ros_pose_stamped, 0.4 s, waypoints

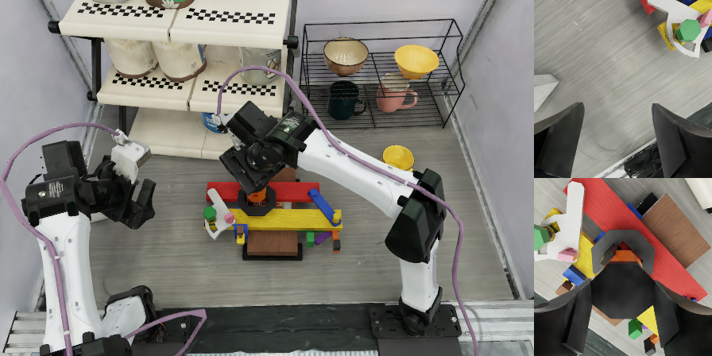R 279 50 196, 38 34 -86, 67 -74 0, 58. L 208 295 226, 56 -38 -74, -56 -83 0, 70. Camera -193 21 953, 53 0 -85, -2 -100 -1
right_pose: {position: {x: 0.2789, y: 0.0499, z: 0.1965}, orientation: {x: -0.899, y: -0.349, z: -0.246, w: 0.095}}
right_gripper: {position: 0.0580}
left_pose: {position: {x: 0.2083, y: 0.2952, z: 0.2260}, orientation: {x: 0.891, y: -0.273, z: 0.346, w: 0.104}}
left_gripper: {position: 0.0697}

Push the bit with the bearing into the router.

right_pose: {position: {x: 0.2786, y: 0.0505, z: 0.1900}, orientation: {x: -0.898, y: -0.352, z: -0.244, w: 0.097}}
right_gripper: {position: 0.0175}
left_pose: {position: {x: 0.2089, y: 0.2961, z: 0.2264}, orientation: {x: 0.892, y: -0.269, z: 0.347, w: 0.103}}
left_gripper: {position: 0.0701}
